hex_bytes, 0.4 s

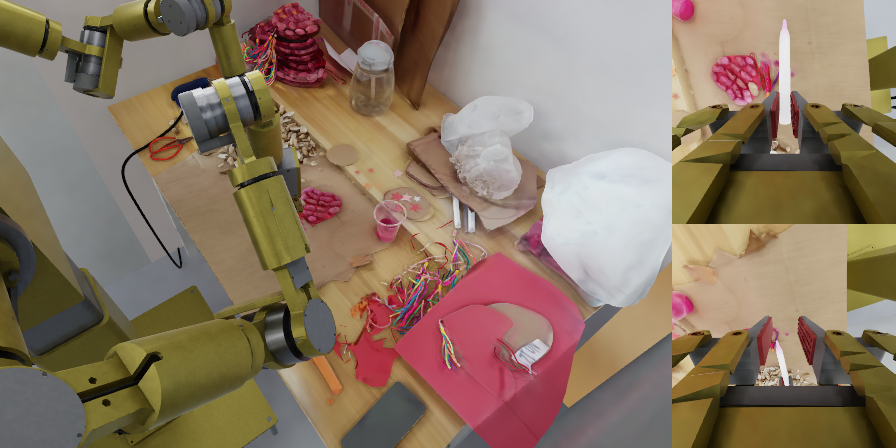R -115 733 546, -5 98 17, -97 0 -26, 29. L -161 764 700, 14 95 -27, -90 1 -44, 12. Camera 857, 0 81 59, 100 0 0

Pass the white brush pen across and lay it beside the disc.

A8576372381087C821A3E48650172AA5187E223EFE
